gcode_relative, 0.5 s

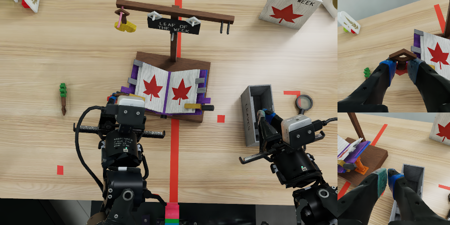R 276 -177 181, 87 32 -38, 32 -95 -7, 0. L 300 106 190, 89 13 -43, -1 -95 -32, 15. Camera 132 7 822, 22 0 -98, 1 -100 0

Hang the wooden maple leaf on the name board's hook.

T2 G91 G1 X82.0 Y-83.7 Z4.3 A-15.6 B3.9 C-6.1 S0.0
